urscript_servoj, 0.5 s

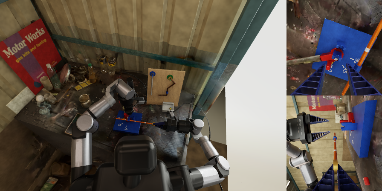R joints -20 -62 14 -89 -154 68 -94, 378 -150 112, 24 97 0, 0 0 -100, 8. L joints -116 34 -74 -54 104 94 123, 469 13 141, 9 -12 -99, -99 -12 -7, 43. Camera -115 -40 1040, 63 -4 -78, -6 -100 0
servoj([-0.3551, -1.0765, 0.2377, -1.5538, -2.6798, 1.1883, -1.6436]) # right
rq_move(236) # right
servoj([-2.0183, 0.5851, -1.2883, -0.9375, 1.8177, 1.6331, 2.1433]) # left
rq_move(149) # left

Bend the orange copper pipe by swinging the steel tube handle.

servoj([-0.4615, -1.0721, 0.2689, -1.4268, -2.6691, 1.2514, -1.6188]) # right
rq_move(255) # right
servoj([-1.9643, 0.6046, -1.3032, -0.8491, 1.7800, 1.5026, 1.9676]) # left
rq_move(146) # left
